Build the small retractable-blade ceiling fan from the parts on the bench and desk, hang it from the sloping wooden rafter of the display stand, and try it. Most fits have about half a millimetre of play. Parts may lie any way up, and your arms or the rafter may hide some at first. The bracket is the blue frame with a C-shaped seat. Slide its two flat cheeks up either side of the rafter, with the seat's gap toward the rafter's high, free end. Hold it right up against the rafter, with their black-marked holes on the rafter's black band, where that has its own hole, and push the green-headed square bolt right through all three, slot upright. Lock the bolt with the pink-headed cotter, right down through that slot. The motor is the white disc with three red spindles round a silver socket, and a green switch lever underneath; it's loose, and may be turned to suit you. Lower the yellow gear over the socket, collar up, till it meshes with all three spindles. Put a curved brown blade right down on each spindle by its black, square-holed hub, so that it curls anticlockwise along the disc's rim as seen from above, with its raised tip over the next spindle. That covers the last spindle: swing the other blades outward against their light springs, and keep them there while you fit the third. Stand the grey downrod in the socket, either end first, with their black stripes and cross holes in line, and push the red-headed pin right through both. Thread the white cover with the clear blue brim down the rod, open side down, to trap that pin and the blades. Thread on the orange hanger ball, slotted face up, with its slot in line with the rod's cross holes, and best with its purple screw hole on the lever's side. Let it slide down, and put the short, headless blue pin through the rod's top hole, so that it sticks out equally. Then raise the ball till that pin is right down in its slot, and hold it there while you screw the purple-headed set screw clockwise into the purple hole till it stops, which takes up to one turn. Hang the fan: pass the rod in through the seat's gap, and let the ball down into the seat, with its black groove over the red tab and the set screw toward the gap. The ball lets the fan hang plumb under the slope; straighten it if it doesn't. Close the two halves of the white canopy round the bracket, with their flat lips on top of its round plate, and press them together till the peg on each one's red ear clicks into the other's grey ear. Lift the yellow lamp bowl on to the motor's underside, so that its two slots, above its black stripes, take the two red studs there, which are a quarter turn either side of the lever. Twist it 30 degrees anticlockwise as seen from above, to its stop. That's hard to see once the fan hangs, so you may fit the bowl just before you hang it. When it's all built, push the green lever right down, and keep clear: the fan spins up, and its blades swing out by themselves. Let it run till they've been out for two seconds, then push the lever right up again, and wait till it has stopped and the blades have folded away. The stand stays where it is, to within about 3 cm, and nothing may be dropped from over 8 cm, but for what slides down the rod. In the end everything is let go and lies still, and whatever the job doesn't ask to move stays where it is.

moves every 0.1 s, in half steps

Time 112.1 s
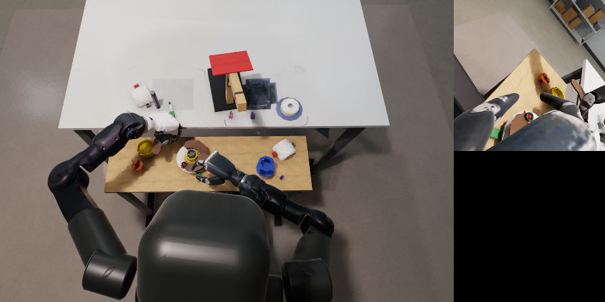C568 R472750332414550496461438568025e572747286 L452757368520596483571498570020e387708313

L504498506
hold
hold
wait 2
R496498492510494491500
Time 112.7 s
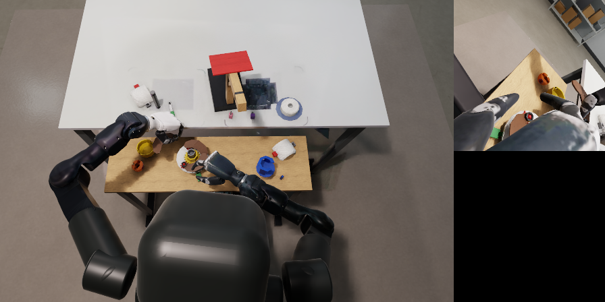C568 R471751332414551496460437567025e572746286 L453757368519597483572498570020e387708313

R489494487521486481500
R487486481527482479500
R489478483527484479500
R491478482527484479500
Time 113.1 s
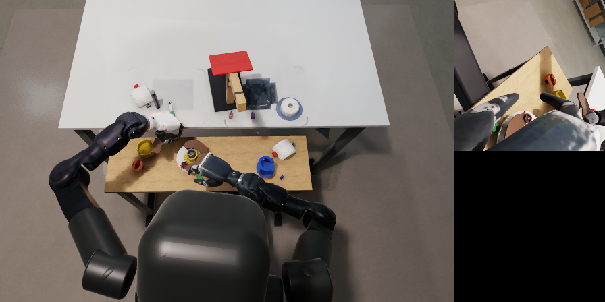C568 R469749327423564497444435551025e573742292 L453757368519597483572498570020e387708313

R491476482527482479500
R491480486527482479500
R491482490529484478500
R492484494529484478500
